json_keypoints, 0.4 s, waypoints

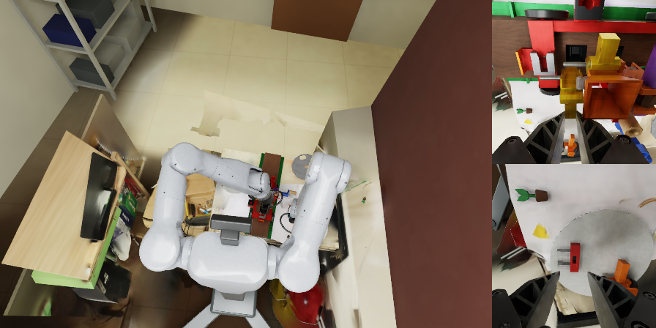R 232 -314 64, -2 -25 -97, 98 -20 4, 29. L 314 -145 119, -2 -35 -94, 100 -7 1, 11. Camera -155 -47 1355, 48 3 -88, 10 -99 2
{"right": {"points": [233.9, -283.5, 180.3, 207.9, -309.2, 63.4, 256.1, -318.9, 65.1]}, "left": {"points": [316.3, -103.7, 231.3, 329.5, -146.5, 118.9, 298.5, -144.2, 118.7]}}

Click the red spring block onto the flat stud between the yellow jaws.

{"right": {"points": [233.6, -283.6, 180.5, 207.7, -309.2, 63.5, 256.0, -319.0, 65.4]}, "left": {"points": [323.7, -104.7, 231.6, 330.2, -147.0, 119.1, 310.3, -145.3, 119.1]}}
